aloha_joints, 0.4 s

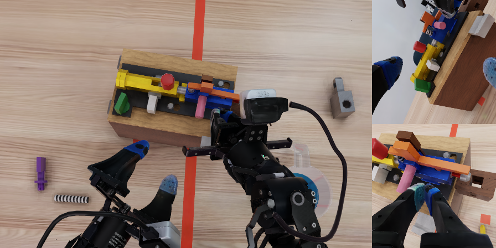R joints -6 12 -21 107 28 -13 -41, 310 -36 160, 71 38 -59, 19 -91 -36, 0. L joints 28 -28 29 104 49 18 -4, 227 47 175, 86 -49 -15, -37 -39 -84, 94. Camera 128 1 819, 24 1 -97, 6 -100 0
[0.491, -0.491, 0.511, 1.818, 0.851, 0.307, -0.078, 0.99, -0.098, 0.209, -0.363, 1.867, 0.489, -0.229, -0.711, 0.00]

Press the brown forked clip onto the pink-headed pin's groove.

[0.491, -0.491, 0.511, 1.818, 0.851, 0.307, -0.078, 1.00, -0.079, 0.198, -0.379, 1.794, 0.505, -0.209, -0.667, 0.00]
